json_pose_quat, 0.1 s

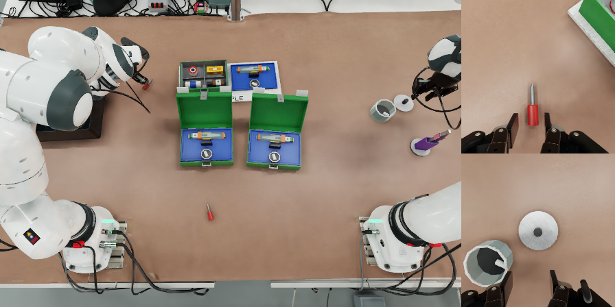R 458 -688 124, 0 3 -100, -14 -99 -3, 50. L 592 409 49, 21 -14 -97, -57 -82 0, 35. Camera -99 25 1034, 35 1 -94, 0 -100 -1
{"right": {"position": [0.458, -0.688, 0.124], "rotation": [0.017, -0.998, 0.069, 0.001], "gripper": 0.050}, "left": {"position": [0.592, 0.409, 0.049], "rotation": [0.037, 0.947, -0.294, 0.125], "gripper": 0.035}}

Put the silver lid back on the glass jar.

{"right": {"position": [0.502, -0.700, 0.075], "rotation": [-0.001, -0.998, 0.064, 0.001]}, "left": {"gripper": 0.036}}
